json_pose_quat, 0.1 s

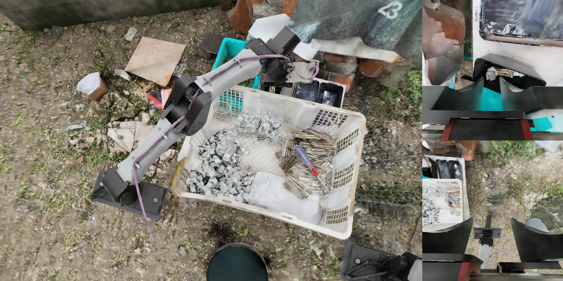R 276 -411 635, 49 1 -87, 0 -100 -1, 87. L 489 46 247, 20 -31 -93, -98 -9 -18, 37. Camera 53 6 1196, 18 19 -97, 27 -95 -13
{"right": {"position": [0.276, -0.411, 0.635], "rotation": [0.006, -0.968, 0.004, -0.250], "gripper": 0.087}, "left": {"position": [0.489, 0.046, 0.247], "rotation": [0.047, 0.716, -0.673, 0.181], "gripper": 0.037}}

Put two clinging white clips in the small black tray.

{"right": {"position": [0.276, -0.410, 0.635], "rotation": [0.006, -0.968, 0.004, -0.251]}, "left": {"position": [0.489, 0.036, 0.253], "rotation": [0.057, 0.708, -0.676, 0.194], "gripper": 0.038}}
